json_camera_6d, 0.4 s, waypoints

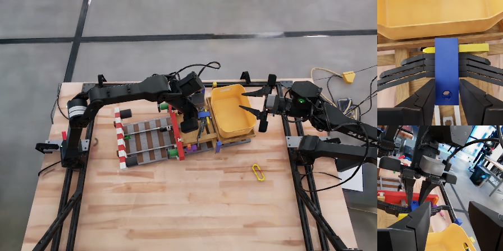R 182 -82 838, -94 -18 29, 19 -98 1, 35. L 29 -40 963, 49 32 81, 12 90 -43, 22. Camera 1017, -1 -43 -90
{"right": {"position": [0.182, -0.082, 0.838], "rotation": [-0.286, -0.059, -0.956, 0.186, -0.983, 0.005], "gripper": 0.035}, "left": {"position": [0.029, -0.040, 0.963], "rotation": [0.864, -0.303, -0.403, 0.117, 0.897, -0.425], "gripper": 0.022}}

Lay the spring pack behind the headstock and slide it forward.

{"right": {"position": [0.182, -0.082, 0.838], "rotation": [-0.286, -0.060, -0.956, 0.186, -0.983, 0.005], "gripper": 0.036}, "left": {"position": [0.025, -0.033, 0.977], "rotation": [0.897, -0.345, -0.275, 0.207, 0.879, -0.429], "gripper": 0.000}}
